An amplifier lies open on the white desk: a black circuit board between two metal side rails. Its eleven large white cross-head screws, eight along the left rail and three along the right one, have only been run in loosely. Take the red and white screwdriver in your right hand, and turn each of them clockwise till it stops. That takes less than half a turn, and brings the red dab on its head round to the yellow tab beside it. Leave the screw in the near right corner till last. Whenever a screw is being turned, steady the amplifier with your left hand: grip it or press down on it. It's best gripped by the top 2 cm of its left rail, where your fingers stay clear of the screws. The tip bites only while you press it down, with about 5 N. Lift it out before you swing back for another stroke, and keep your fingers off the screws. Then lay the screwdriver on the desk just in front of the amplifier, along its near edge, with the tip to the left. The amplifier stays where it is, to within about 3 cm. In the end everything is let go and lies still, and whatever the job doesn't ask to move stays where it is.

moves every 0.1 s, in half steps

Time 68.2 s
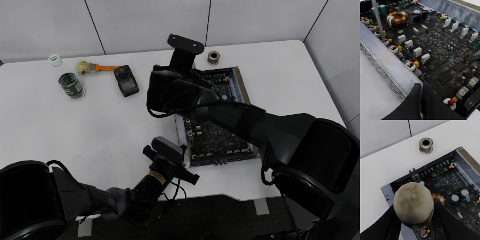C561 R513627356526564572592506462028 L508665318547545576585501447000

R494512481504530494490 L463594463472504524500
R495482494510514497490 L463594463472504526500
R496474498508502499490 L463594461472504526500
R496468496508500503490 L463594461472504526500
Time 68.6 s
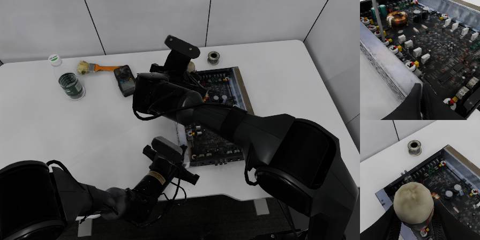C561 R513627355534563570588506452028 L508665318547545576585501447000

R496470498508498503490 L465594461472504524500
R496474500508498501490 L463594461472504524500
R496476500508498501490 L463594461472504526500
R496478500508498501490 L463594461472504526500
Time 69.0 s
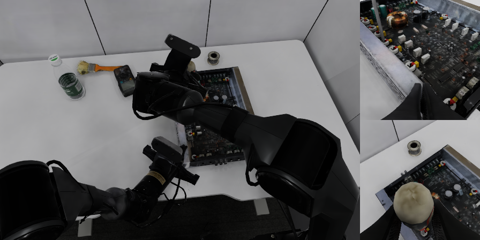C561 R513626354534563570587507452028 L508665318547545576585501447000

R496478500508496501490 L463594461472504526500
R496478500506496501490 L463594461472504524500
R496480500506498499490 L463594461472504524500
R498488502 L463594461472504526500
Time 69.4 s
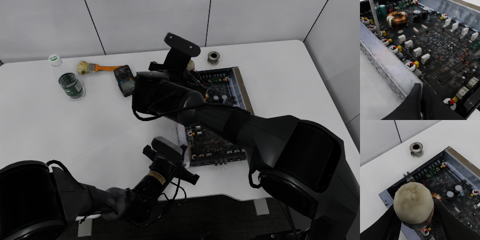C561 R512624354533562571588508453028 L508665318547545576585501447000

R500492502 L463594463472504526500
R502496502 L463594463472504526500
L463594461472504524500
L465594461472504524500
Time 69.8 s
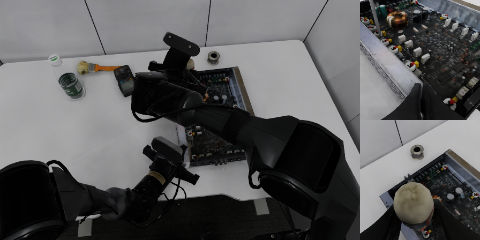C561 R512624354533561572588508453028 L508665318547545576585501447000

L465594461472504526500
R504494504498484500490 L463594461472504526500
R505490508496468500490 L463594461472504526500
R503488514496454500490 L463594463472504524500
R504490520496450500490 L463594463472504524500
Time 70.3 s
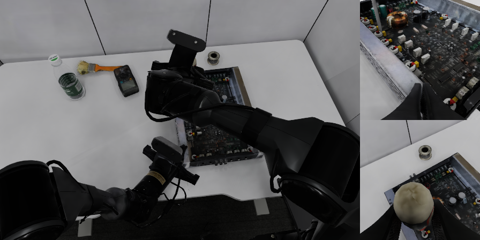C561 R513621355521562575594508467028 L508665318547545576585501447000

R502494520496450498490 L463594461472504526500
R498496518496448498490 L463594461472504526500
R495498516496448498490 L463594461472504526500
R491500513496448500490 L463594461472504524500
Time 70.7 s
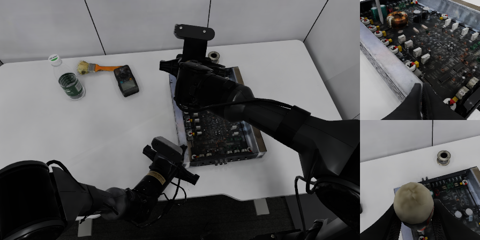C561 R514619358502563578600506493028 L508665318547545576585501447000

R489500513498448500490 L463594461472504524500
R487500513498448500490 L463594461472504526500
R487498511500448500490 L463594461472504526500
R487496511500450500490 L463594461472504526500
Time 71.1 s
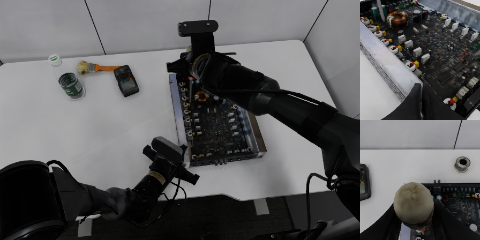C561 R513619360482565574598504520028 L508665318547545576585501447000

R485496509502452502490 L463594461472504524500
R485496509504454502490 L463594461472504524500
R485496507504458504490 L463594461472504526500
R487496509506460504490 L463594461472504526500
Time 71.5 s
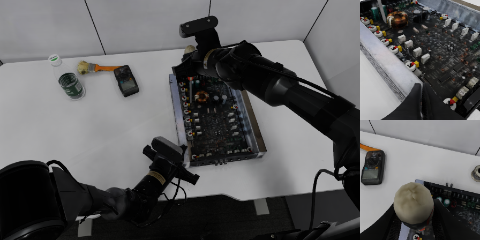C561 R512620361465567566590503544028 L508665318547545576585501447000

R487494509506460504490 L463594463472504526500
R487492509505460506490 L463594463472504524500
R489496509505458506490 L463594461472504524500
R489500509505456506490 L465594461472504526500
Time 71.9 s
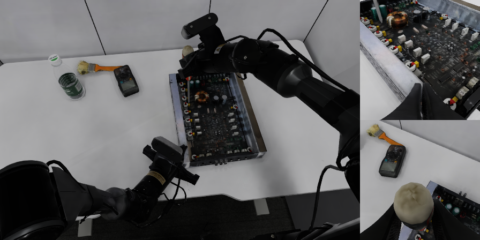C561 R510619360448566555575504565028 L508665318547545576585501447000

R491506509506454504490 L463594461472504526500
R493508509506454504490 L463594461472504526500
R495510508504456504490 L463594461472504524500
R496512506502456504490 L463594461472504524500
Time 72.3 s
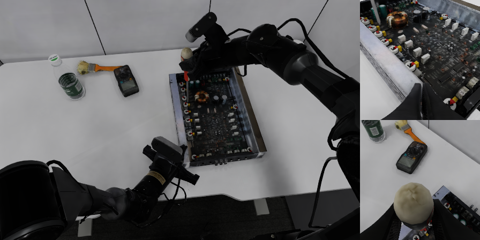C561 R509621359435564540555503584028 L508665318547545576585501447000

R496514504501456506490 L463594461472504526500
R496516502501456508490 L463594461472504526500
R496510504501470508490 L463594461472504526500
R495504508501486508490 L463594461472504524500
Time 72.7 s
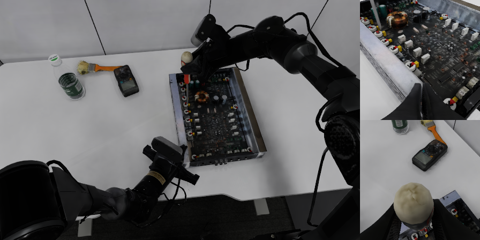C561 R509623359427564525535503594028 L508665318547545576585501447000

R497498510499498508490 L463594463472504524500
R497496512499502508490 L463594461472504526500
R499498512499504506490 L463594461472504526500
R499498512499504506490 L463594461472504526500
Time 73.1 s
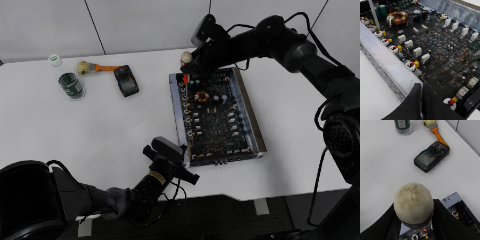C561 R509623359426563524533503594028 L508665318547545576585501447000

R499498510499504506490 L463594461472504524500
R499498508 L463594461472504524500
R499500506 L463594461472504526500
L463594461472504526500
